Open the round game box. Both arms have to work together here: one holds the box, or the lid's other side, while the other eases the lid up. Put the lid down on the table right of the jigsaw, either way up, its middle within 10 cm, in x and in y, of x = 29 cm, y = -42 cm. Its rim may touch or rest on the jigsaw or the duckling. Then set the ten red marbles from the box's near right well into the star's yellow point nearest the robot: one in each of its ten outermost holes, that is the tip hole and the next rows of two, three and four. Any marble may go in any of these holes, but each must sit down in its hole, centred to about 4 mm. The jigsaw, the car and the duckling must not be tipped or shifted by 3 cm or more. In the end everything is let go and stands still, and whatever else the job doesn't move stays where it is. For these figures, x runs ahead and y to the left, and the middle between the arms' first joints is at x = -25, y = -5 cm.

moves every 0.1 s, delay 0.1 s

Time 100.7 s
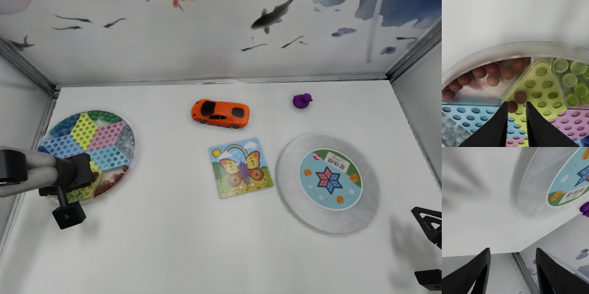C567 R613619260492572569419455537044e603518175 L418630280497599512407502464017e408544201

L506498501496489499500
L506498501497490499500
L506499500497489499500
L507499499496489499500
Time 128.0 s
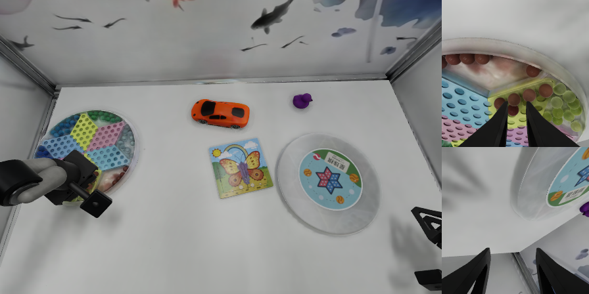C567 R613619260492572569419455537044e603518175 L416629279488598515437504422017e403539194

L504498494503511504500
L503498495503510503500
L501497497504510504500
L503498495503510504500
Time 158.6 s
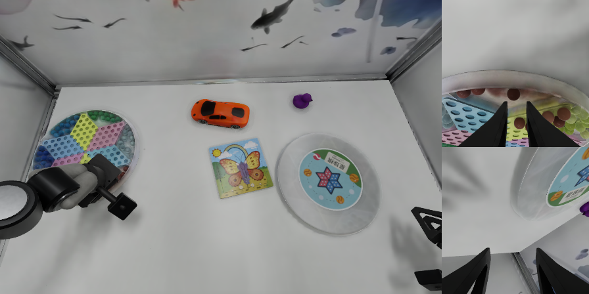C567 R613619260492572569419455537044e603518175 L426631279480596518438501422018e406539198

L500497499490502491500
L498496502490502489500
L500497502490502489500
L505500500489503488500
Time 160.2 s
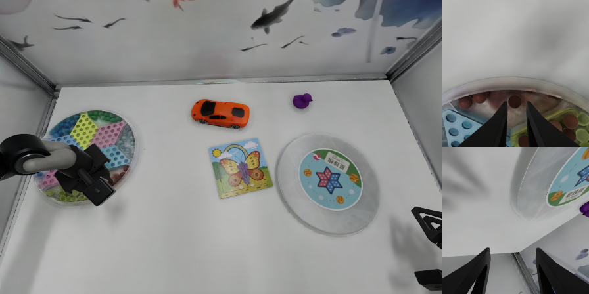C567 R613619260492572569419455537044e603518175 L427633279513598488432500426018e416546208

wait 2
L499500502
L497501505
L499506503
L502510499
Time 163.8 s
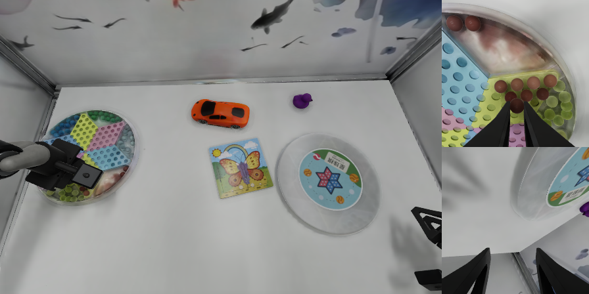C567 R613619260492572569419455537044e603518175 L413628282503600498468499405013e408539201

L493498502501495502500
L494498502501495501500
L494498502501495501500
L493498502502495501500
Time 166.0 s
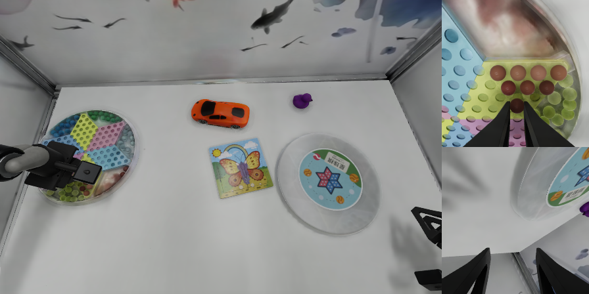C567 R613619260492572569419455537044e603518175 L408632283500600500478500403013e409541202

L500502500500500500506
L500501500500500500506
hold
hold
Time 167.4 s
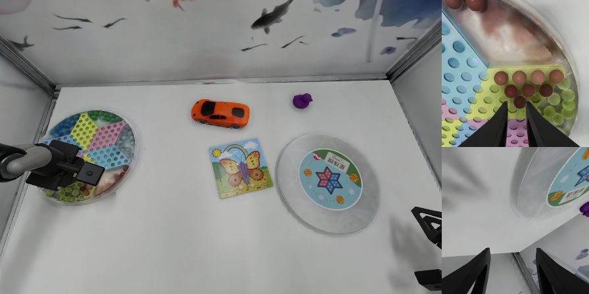C567 R613619260492572569419455537044e603518175 L412630283498600502473501404017e408539201

L508495502501503503500
L508495503502504503500
L509496503502505504500
L514498502502506505500
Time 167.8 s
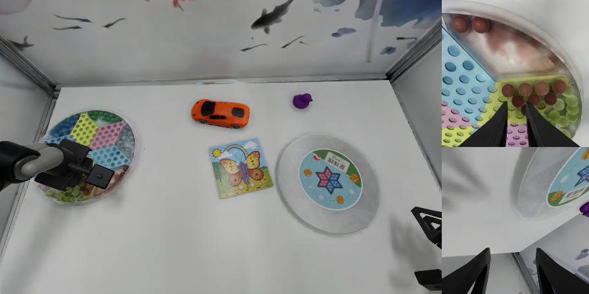C567 R613619260492572569419455537044e603518175 L416629283493600504466501406017e408539201

L513497502502505505500
L511497503502503503500
L510497503502503503500
L510497503502504504500
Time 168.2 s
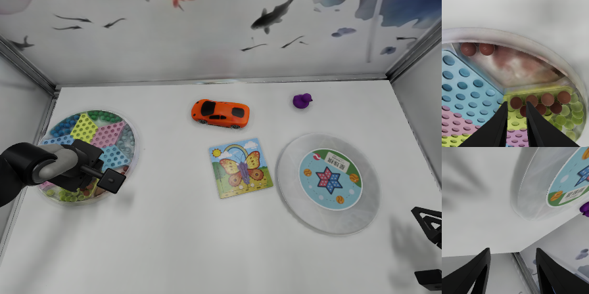C567 R613619260492572569419455537044e603518175 L420629284488599506461501408017e409538201

L515498502502506504500
L514498503502505503500
L511498503502504503500
L509498502502503503500
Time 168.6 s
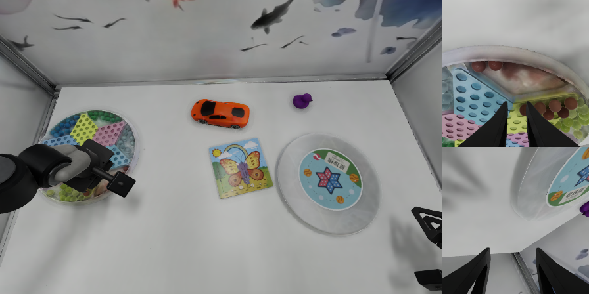C567 R613619260492572569419455537044e603518175 L425629284484598509454501411017e410538202

L510498502502503503500
L509498502502503503500
L507498502501503503500
L506498502501503502500
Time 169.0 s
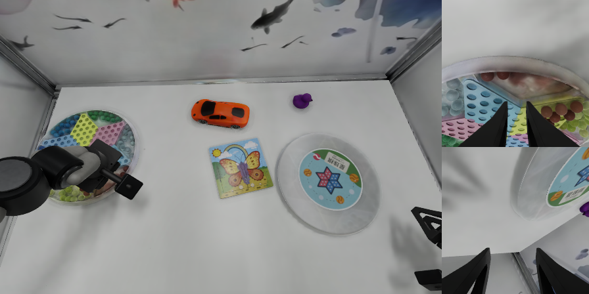C567 R613619260492572569419455537044e603518175 L429629285481598512450501413017e411538203

L506498502501502502500
L505499501501502502500
L506499501501502502500
L505498501
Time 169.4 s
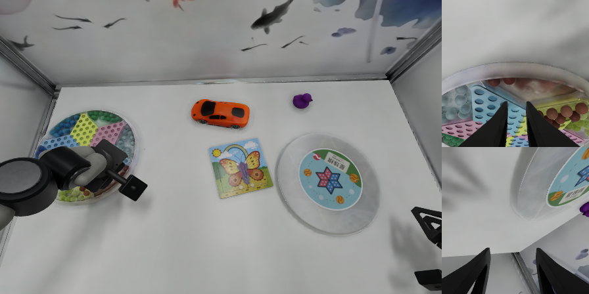C567 R613619260492572569419455537044e603518175 L431629285480597513447501415017e411538203

L505498501501501502500
L502500501
L501502501
L499504501
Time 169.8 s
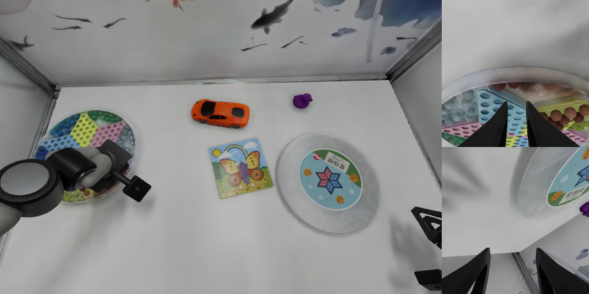C567 R613619260492572569419455537044e603518175 L433629286479597515446501416017e412539204

L499505500
L499506499
L499506499
L499504500
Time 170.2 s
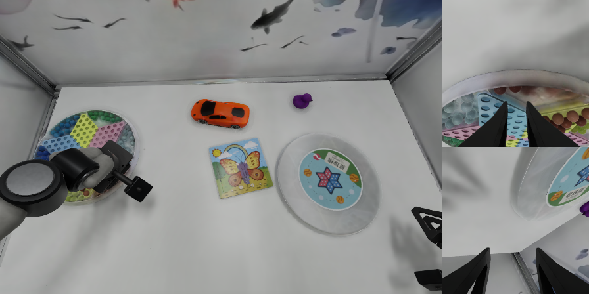C567 R613619260492572569419455537044e603518175 L433631286479597514445501416017e412539204

L499502500
hold
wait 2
L499503500
L499506499
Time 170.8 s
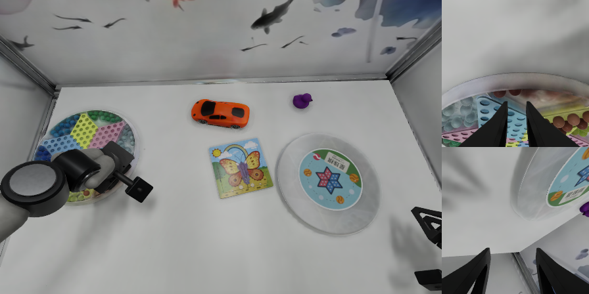C567 R613619260492572569419455537044e603518175 L433632286479597515446501416017e413540204

L500508499
L500507499
L499504499
L497502498
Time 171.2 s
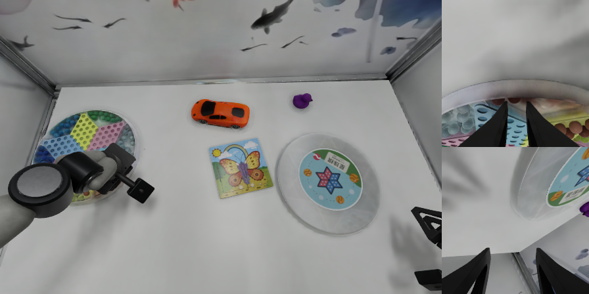C567 R613619260492572569419455537044e603518175 L433634285479597514446501416017e413541204

L495502497
L495503496
L492503493
L490501492
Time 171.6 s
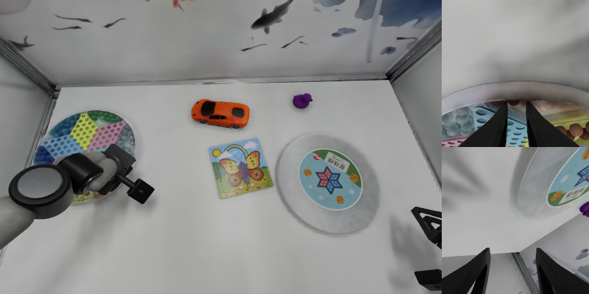C567 R613619260492572569419455537044e603518175 L432634285479597515445501416018e412541204

L489501491
L488502491
L492496493
L495490495
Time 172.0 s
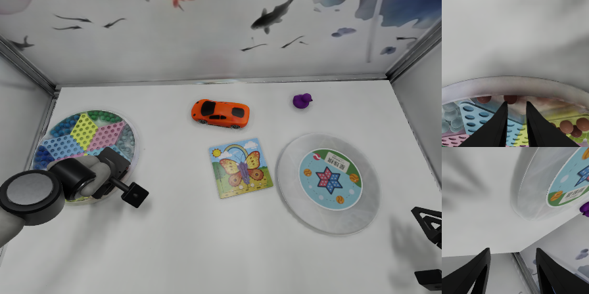C567 R613619260492572569419455537044e603518175 L429634283479596516445501416018e411540202

L498486496
L497487500
L497492500496500495500
L498497499492499490500
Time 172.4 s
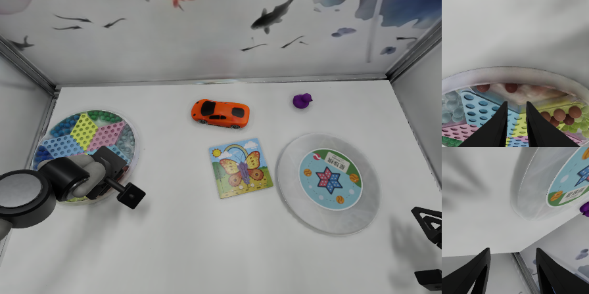C567 R613619260492572569419455537044e603518175 L430631282482597514444501417018e410538201

L497497501491499488500
L499499500491499488500
L503503497490500487500
L504502498490500487500
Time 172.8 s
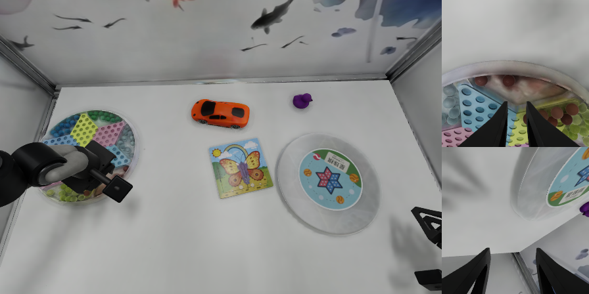C567 R613619260492572569419455537044e603518175 L428630282498600502446501416018e411539203

L503501499490500487500
L504501500490501487500
L505504499494501492500
L507507497497501497500
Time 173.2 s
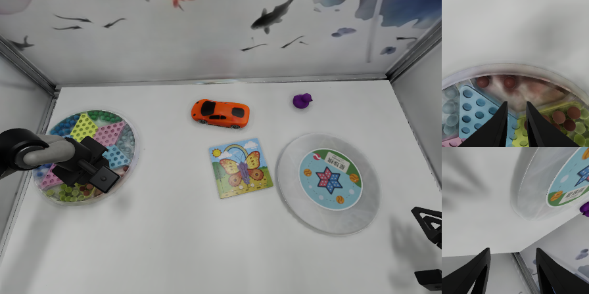C567 R613619260492572569419455537044e603518175 L427629284514599493447501416018e414543207

L506507497
L504506498
L500505498
L500505498
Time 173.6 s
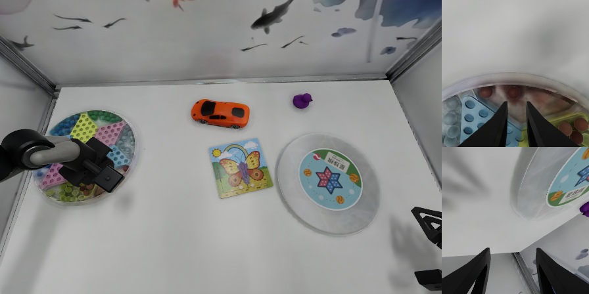C567 R613619260492572569419455537044e603518175 L429632283515599491446500416018e415545208

L501504498
L501502499
hold
hold
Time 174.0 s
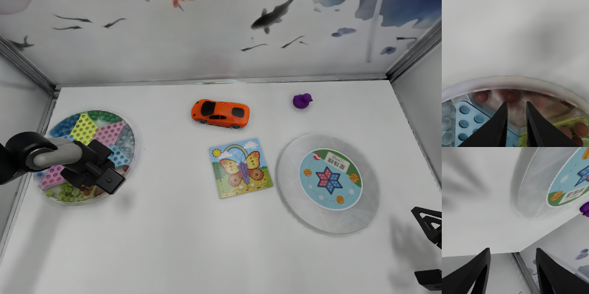C567 R613619260492572569419455537044e603518175 L429633282515598490446500416018e416546208

hold
L503501502
L505502505
L506506503
L504510500
L501510498
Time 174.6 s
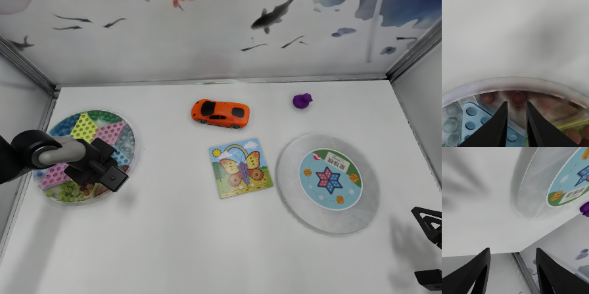C567 R613619260492572569419455537044e603518175 L431635284515599491445500416018e418547209

L501507498
L502502500500500500492
L501500501501500500492
hold
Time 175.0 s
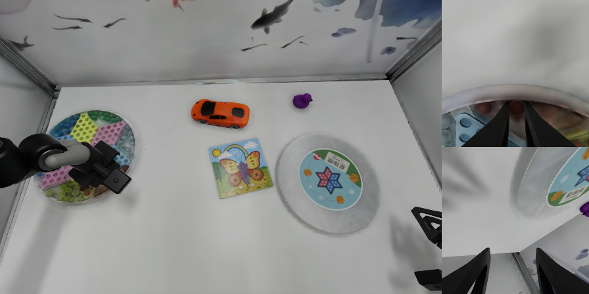C567 R613619260492572569419455537044e603518175 L431637283515598491445500416013e418548209

hold
hold
hold
L498498500
L496496500
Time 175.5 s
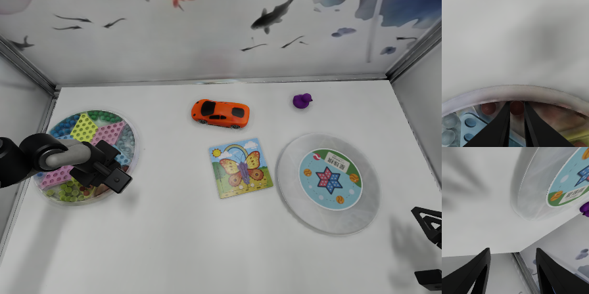C567 R613619260492572569419455537044e603518175 L432636284515598491445501416013e418548209

L496490500
L497485499
L498482500
L497481502
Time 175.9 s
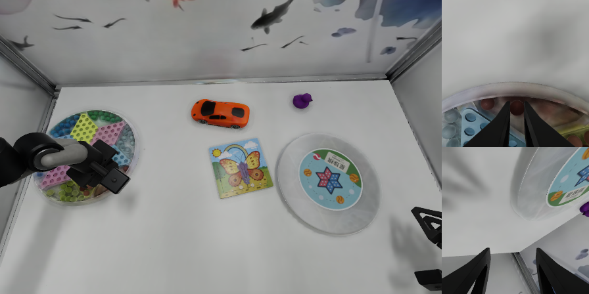C567 R613619260492572569419455537044e603518175 L432633283515598492445501417013e416546208

L497485501
L492491498500497502500
L487495497500494503500
L482497496501493503500
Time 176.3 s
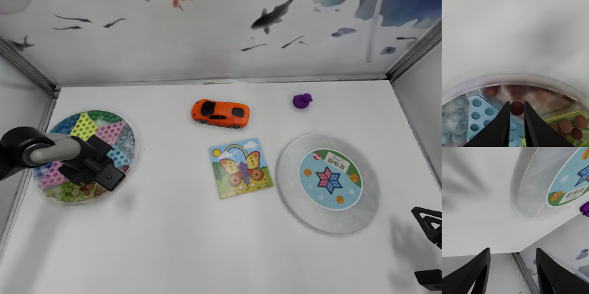C567 R613619260492572569419455537044e603518175 L430629283514599492447500415013e414543207

L483495498502493503500
L484495498501493503500
L484495499501493502500
L484496498502494502500
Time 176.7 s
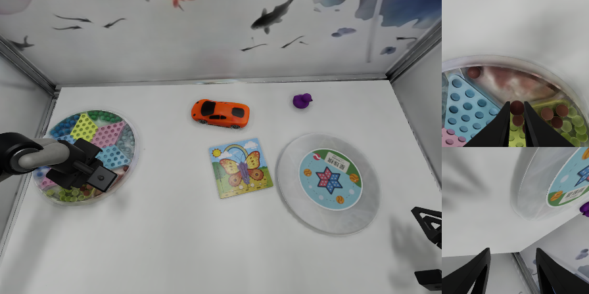C567 R613619260492572569419455537044e603518175 L424629282510599494455499411013e411541204

L485497498502494503500
L485497497501494503500
L486496498501494502500
L486496499502494502500
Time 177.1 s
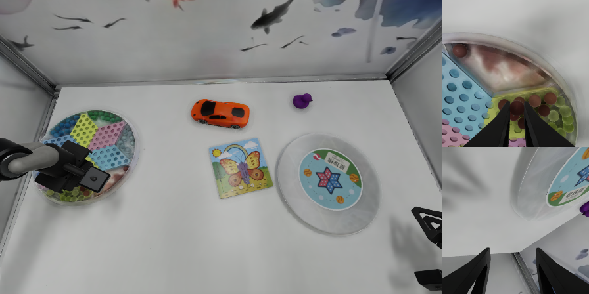C567 R613619260492572569419455537044e603518175 L418628280506600497463499407013e408539201

L487497499502494502500
L490498498501495502500
L491498499501496502500
L492498499501496501500
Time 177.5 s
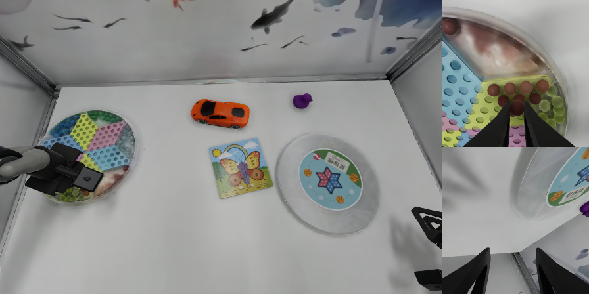C567 R613619260492572569419455537044e603518175 L413628279503600499470500405013e407537199

L492498499501496501500
L492498499501497501500
L493498499501497501500
L494498499
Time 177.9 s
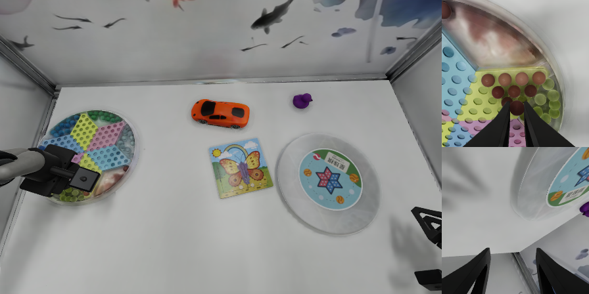C567 R613619260492572569419455537044e603518175 L411628279501600500474500403013e406537198

L494498499500497501500
L494498499
L495499499500497501500
L496499499
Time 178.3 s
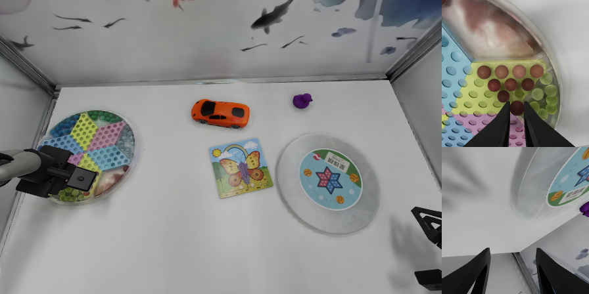C567 R613619260492572569419455537044e603518175 L409628278500600500476500403013e406536198

L498500499
L500502500
L500504500
L500504500
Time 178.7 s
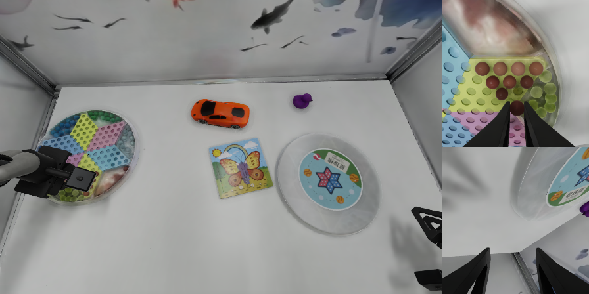C567 R613619260492572569419455537044e603518175 L408628278500600500478500403013e406537198

L500506499
L501506500
L502504500
L501502500
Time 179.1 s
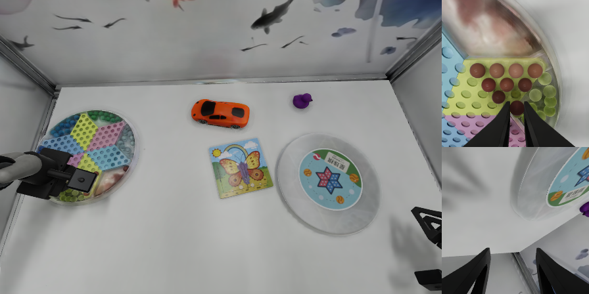C567 R613619260492572569419455537044e603518175 L408631278500600500478500402013e406537198

hold
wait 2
L501501501
L501502501
L501503501
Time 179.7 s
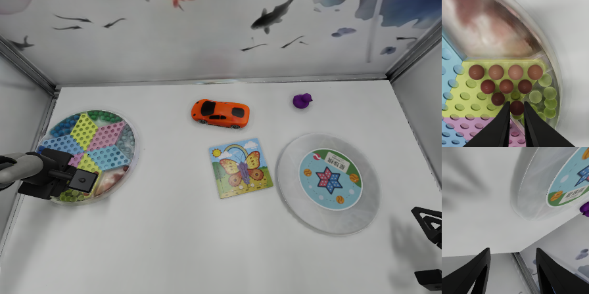C567 R613619260492572569419455537044e603518175 L408631278500600500478500402013e406538198

L500505500
L500504500
L500503500
L501502500501500500504
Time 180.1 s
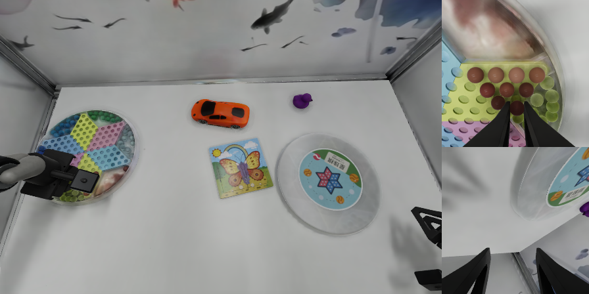C567 R613619260492572569419455537044e603518175 L408632278500600500478500402013e406539199

hold
hold
hold
hold
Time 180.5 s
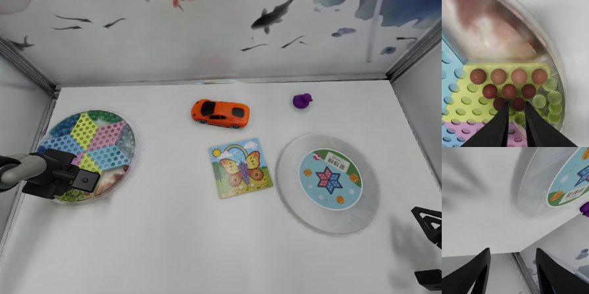C567 R613619260492572569419455537044e603518175 L408633278500600501478501402015e406539199

hold
L499498500
L498496499
L498493499
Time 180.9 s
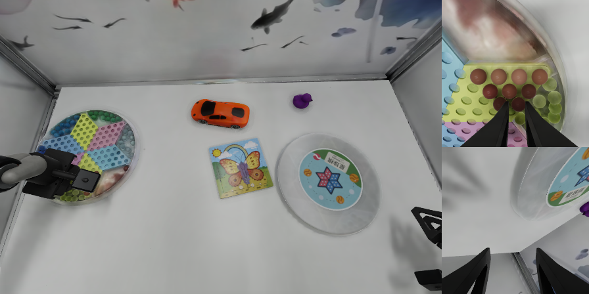C567 R613619260492572569419455537044e603518175 L408632278500600501478501402016e406538198

L497489500
L503491502500501502508
L509493504501502504508
L514496504501503505505
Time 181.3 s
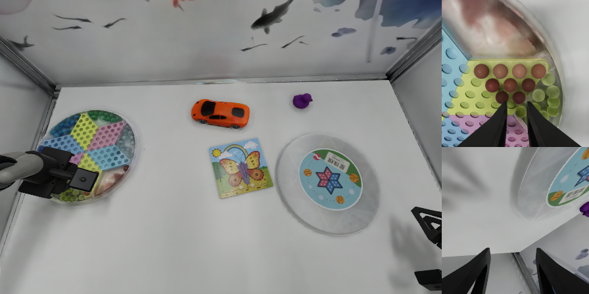C567 R613619260492572569419455537044e603518175 L409630279498600502477501403022e406537198

L514496505501503505500
L514496507502503504500
L515496507502503504495
L514497506501502505495
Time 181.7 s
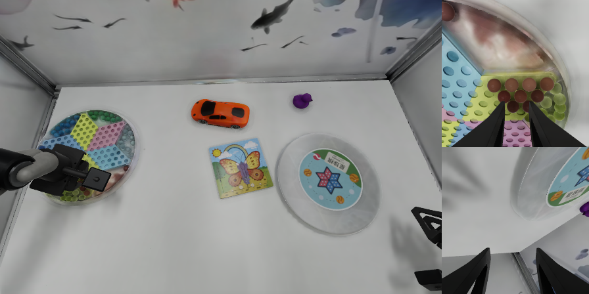C567 R613619260492572569419455537044e603518175 L414629281491600504474502404022e407537199

L515497506501503505500
L516496507502503505500
L515496506502503505500
L514497505501503505500
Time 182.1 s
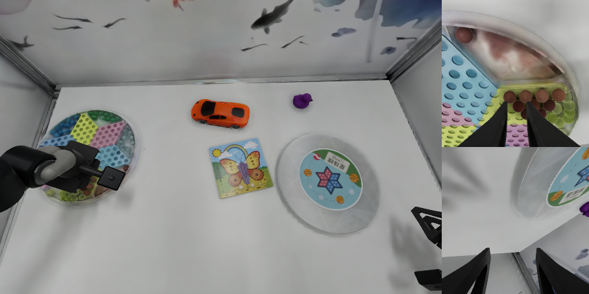C567 R613619260492572569419455537044e603518175 L420629283485599507470502405018e409537201

L514497506501503505500
L515497506501502505500
L515498506501502505500
L514498506501503504500
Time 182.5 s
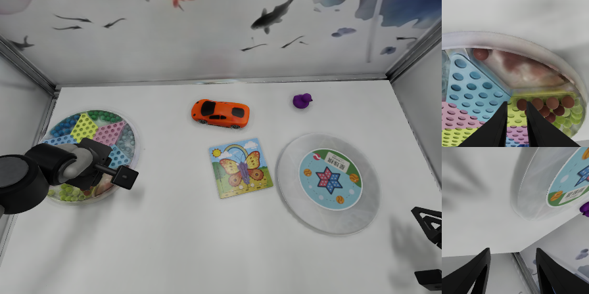C567 R613619260492572569419455537044e603518175 L425629285478597509467501406018e412538203

L510498504501502503500
L507498503501501503500
L507498503501501504500
L509498503501502503500
